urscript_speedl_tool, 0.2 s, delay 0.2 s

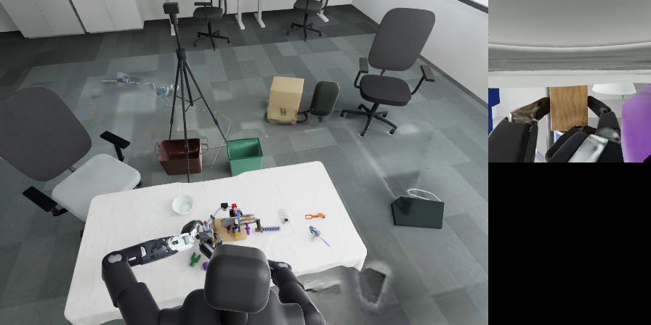R -179 1148 464, -15 25 96, -99 -1 -15, 41, tips 17 10 127, 21 80 147, 6 38 86, -11 34 83, -29 33 81. L -185 1075 468, 40 86 31, -63 1 78, 40, tips -35 4 128, -35 75 145, -11 34 84, 6 36 82, 22 39 80. Camera 1186, 0 78 63, 100 0 0

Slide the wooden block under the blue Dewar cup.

speedl(in_tool([0.001, 0.002, -0.003, 0.01, 0.01, -0.01]), a=5) # right
rq_move(255) # right
set_thumb([0.000, 0.000, 0.000]) # right
set_index([0.000, 0.000, 0.000]) # right
set_middle([0.000, 0.000, 0.000]) # right
set_ring([0.000, 0.000, 0.000]) # right
set_little([0.000, 0.000, 0.000]) # right
speedl(in_tool([0.000, 0.000, 0.000, 0.00, 0.00, 0.00]), a=5) # left
rq_move(255) # left
set_thumb([0.000, 0.000, 0.000]) # left
set_index([0.000, 0.000, 0.000]) # left
set_middle([0.000, 0.000, 0.000]) # left
set_ring([0.000, 0.000, 0.000]) # left
set_little([0.000, 0.000, 0.000]) # left
